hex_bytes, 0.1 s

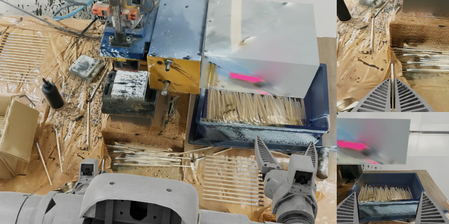R 270 842 506, 13 34 93, 99 0 -14, 113. L -199 1126 570, 1 70 71, 100 0 -1, 4. Camera 1147, 0 82 58, 100 0 0

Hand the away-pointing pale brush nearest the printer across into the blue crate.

7C67A18158467BE8531D085C8347B07DC7F97E8FE6
